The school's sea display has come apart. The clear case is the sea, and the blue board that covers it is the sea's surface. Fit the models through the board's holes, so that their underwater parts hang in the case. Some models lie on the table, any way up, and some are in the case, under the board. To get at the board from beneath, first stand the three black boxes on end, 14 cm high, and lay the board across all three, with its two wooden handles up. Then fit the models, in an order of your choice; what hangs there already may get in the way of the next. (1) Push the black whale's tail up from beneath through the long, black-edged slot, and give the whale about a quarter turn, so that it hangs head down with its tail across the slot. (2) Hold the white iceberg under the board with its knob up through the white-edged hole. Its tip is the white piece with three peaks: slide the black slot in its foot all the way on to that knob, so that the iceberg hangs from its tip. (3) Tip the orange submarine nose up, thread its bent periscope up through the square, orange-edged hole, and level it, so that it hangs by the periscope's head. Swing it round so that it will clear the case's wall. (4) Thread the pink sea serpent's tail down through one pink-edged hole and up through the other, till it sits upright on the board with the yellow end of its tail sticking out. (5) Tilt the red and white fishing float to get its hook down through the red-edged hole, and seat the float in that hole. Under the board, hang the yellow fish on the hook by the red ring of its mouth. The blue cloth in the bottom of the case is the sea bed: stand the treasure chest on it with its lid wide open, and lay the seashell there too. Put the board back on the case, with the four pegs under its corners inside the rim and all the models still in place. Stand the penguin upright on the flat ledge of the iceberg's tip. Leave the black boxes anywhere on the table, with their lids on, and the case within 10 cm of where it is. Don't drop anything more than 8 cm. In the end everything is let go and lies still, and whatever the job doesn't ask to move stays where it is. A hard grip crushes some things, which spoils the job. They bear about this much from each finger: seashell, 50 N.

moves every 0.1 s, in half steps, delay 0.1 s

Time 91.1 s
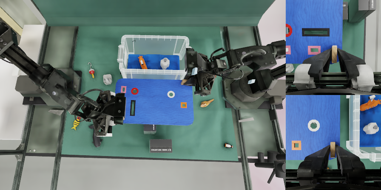C572 R537665310450586500502501600010 L477665274550587500500500400010

R493494436502496499491 L502492428
R491502439 L502500428
R490508440 L501508431
R492508452 L501508446
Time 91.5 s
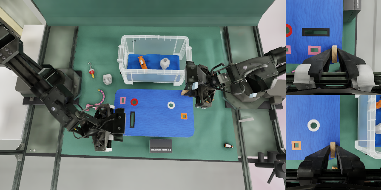C572 R537666298451587500502501600010 L477666262549587500500500400010

R492518475 L500518468
R492526490 L502526482
R493534494 L504530488
R494524500 L502522495
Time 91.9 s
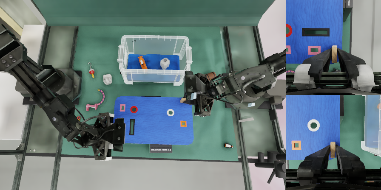C572 R536671294450587499501501600010 L476670258550587500500499400010

R495520504 L501520497
R494520507 L502520499
R495520504 L504520499
R495516504 L504516500
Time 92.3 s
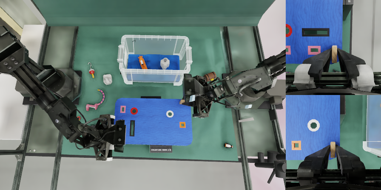C572 R536674294450587499501501600010 L476674257550587500500499400010

R496516506 L504514500
R496516506 L504516500
R496518506 L504518500
R495512504 L503514501
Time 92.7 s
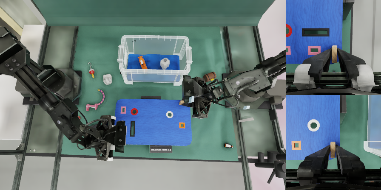C572 R536677294450587500501501600010 L477677257550587500500499400010

R493506505 L503508501
R496504506
R496502506
R496502506
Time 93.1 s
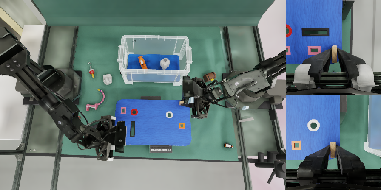C572 R536678294450587500501501600010 L477677257550587499500499400010

R496502506
R495502504
R497502503
R497502503
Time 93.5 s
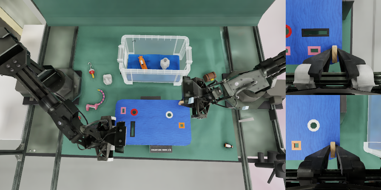C572 R536678294450587500500500600010 L477677257550586500500499400010

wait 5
R498502501500500500521 L501498502500498500537
R499500503500500500521 L501498502500498500537
R499500503500500500516 L501498502500498500527
L498500501500500500507
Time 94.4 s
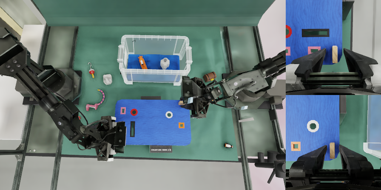C572 R535678295450586500501500600029 L477677257550586500500500400045

hold
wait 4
R508478499 L493478498
R513458499 L487456499
R520434503 L472442500493492503500
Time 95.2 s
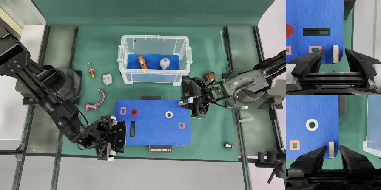C572 R538675296452587501501499600030 L475676259549587502503501400045

R524422506 L461432498486486503500
R532420516499500503500 L455450496480478503500
R537422524498502501500 L454470496477474507500
R527442520 L466484496483482506500
